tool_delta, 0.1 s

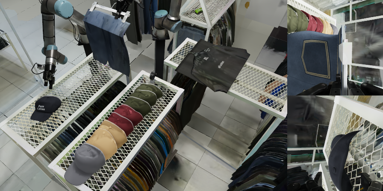R -719 1202 1075, 0 43 -90, 0 90 43, 75. L -184 774 1267, -48 53 -70, -30 -85 -44, 8. Camera 1309, -2 77 63, 100 3 0

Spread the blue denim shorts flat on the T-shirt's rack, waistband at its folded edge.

L521507495500504498492
